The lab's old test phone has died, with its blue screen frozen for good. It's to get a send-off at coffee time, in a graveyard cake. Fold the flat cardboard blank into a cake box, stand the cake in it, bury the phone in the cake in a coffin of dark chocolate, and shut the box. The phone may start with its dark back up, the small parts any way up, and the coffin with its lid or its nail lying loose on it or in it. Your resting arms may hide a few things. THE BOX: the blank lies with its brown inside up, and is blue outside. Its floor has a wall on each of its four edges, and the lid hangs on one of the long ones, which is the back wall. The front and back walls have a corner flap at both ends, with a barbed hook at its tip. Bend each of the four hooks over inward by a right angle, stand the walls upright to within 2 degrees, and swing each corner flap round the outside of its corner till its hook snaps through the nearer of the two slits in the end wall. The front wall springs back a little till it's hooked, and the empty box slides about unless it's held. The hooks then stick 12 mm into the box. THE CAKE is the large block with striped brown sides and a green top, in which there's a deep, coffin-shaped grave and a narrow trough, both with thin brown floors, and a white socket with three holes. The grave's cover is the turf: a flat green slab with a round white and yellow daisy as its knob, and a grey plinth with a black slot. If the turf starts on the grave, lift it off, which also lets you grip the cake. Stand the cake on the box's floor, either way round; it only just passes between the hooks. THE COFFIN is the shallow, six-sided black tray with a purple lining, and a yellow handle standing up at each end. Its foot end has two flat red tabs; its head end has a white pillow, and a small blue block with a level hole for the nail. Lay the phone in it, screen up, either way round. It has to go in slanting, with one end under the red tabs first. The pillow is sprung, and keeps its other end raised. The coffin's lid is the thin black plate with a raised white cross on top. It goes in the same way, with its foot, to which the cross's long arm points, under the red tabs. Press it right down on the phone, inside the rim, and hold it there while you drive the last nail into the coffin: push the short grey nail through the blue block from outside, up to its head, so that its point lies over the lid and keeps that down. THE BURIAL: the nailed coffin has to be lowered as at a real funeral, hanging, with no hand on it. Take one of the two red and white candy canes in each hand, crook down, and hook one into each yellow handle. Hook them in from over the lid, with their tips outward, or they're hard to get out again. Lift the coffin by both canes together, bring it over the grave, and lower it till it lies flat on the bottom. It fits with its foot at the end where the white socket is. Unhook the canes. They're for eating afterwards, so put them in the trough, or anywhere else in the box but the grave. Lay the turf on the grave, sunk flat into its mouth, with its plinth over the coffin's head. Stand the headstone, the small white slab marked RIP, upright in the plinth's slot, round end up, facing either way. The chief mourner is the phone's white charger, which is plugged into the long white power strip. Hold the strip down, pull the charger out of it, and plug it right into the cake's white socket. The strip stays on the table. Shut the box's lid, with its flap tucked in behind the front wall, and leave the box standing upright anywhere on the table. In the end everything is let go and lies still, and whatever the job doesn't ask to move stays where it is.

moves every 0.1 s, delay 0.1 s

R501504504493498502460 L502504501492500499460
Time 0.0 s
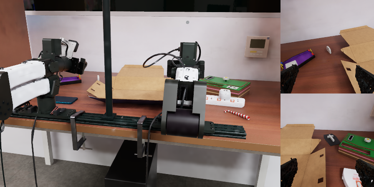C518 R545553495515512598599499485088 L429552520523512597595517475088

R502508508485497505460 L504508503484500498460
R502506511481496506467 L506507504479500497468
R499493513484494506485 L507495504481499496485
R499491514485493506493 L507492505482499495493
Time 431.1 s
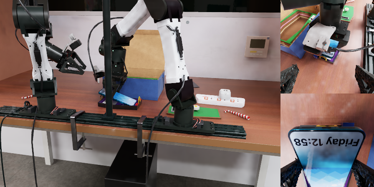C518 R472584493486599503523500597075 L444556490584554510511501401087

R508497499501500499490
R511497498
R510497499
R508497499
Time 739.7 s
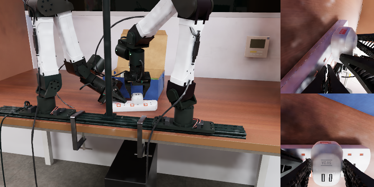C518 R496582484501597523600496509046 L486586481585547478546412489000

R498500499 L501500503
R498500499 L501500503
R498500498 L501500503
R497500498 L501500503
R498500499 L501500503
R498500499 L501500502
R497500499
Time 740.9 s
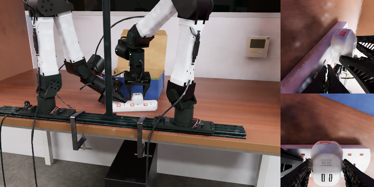C518 R496582484501597523600496509046 L487586481586547479546412489000

R497500498 L501500501501515499500
R498500498 L501500501503517498500
R498500499 L495509499503511502500
R498500498 L490518499503504507500
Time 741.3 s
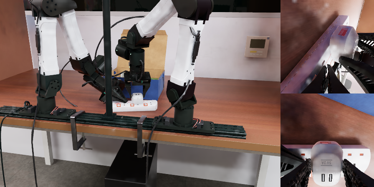C518 R496582484501597523600497509046 L487586481582547467545412486000

R497500498 L484526498501499512500
R497500498 L478534496499496517500
R497500499 L472542495498494522500
R497500499 L466549493497493527500
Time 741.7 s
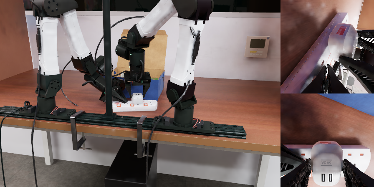C518 R496582484501597523600497509046 L487586481580547464544412482000

R497500499 L466548493497493526500
R497500499 L468546495498493525500
R496498501500500503490 L468545495499493524500
R495495503502500503490 L468544495499492524500
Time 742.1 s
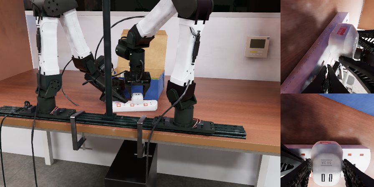C518 R496582484501597523600497509046 L487586481580548464545412483000

R494492504503500504490 L468544495499492524500
R492490506504500505490 L468545495499492524500
R491487508506500506490 L468546495499492524500
R490484510507500506490 L468545495499492524500
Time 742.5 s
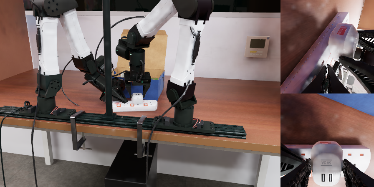C518 R496582484500597523600497509046 L487586481580548464545412483000

R489481512508500507490 L468545495499492524500
R488479514509500508490 L468545495499492524500
R486476515510500508490 L468545495499492524500
R485473517511500509490 L468545495499492524500
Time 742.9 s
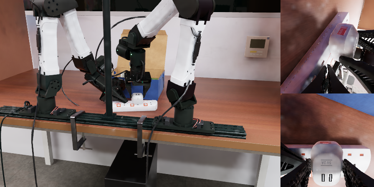C518 R496582484500597524600498509046 L487586481580548464545412483000

R484470519512500510490 L468546495499492524500
R483467520513500510490 L468546495499492524500
R482467520513500510490 L468545495499492524500
R482467520513500510490 L468545495499492524500
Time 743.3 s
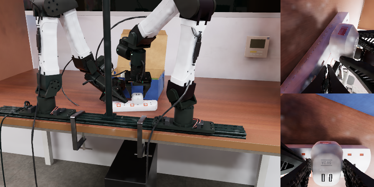C518 R497582484499597525600499509046 L487586481580548464545412483000

R482467520513500510490 L468545495499492524500
R483467520512500510490 L468545495499492524500
R487459515508500507490 L468545495499492524500
R490450509504500505490 L468545495499492524500
R491441505501500503490 L468546495499492524500
R493437505501499502490 L468548500501491526500
R485442515506499506490 L474543505504491522500
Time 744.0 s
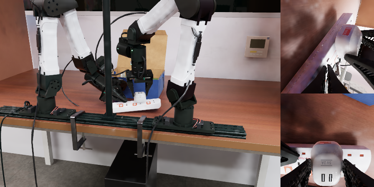C518 R500578479506599514599492510046 L487585478580544459542410485000

R477449524511499511490 L481536510506491518500
R474455528514499513490 L481537510506491518500
R474456528514500513490 L484534510506492516500
R474457528514500513490 L486530510506492514500
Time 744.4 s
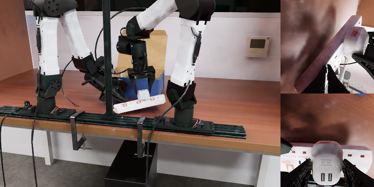C518 R502575477511599509599488511046 L487584478580543458541410486000

R474457528514500514490 L488527510506493512500
R474458528514500514490 L488527510505493512500
R474458527514500514490 L489524509505493511500
R474459526514500514490 L491522509505494510500
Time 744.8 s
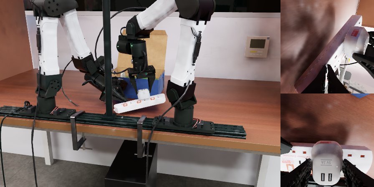C518 R503575477512599509599487511046 L487584478580543459540410485000

R473459526513500514490 L492519509505494509500
R473459526513500514490 L494517509505495507500
R473459526513500514490 L495515509505495506500
R473460525513500515490 L495513509504495506500
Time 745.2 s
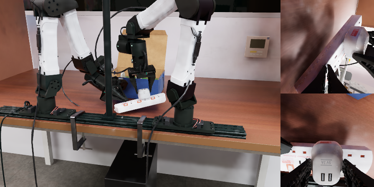C518 R503574478513599510598486511046 L488584479581542460539409483000

R472461524512500515490 L495514508503496506500
R472461523512500515490 L494514507503496506500
R472461523512500515490 L494514507503496506500
R472461523512500515490 L494514507503496507500
R472461523512500515490 L494514507503496507500
R472461523512500515490 L495514508503496506500
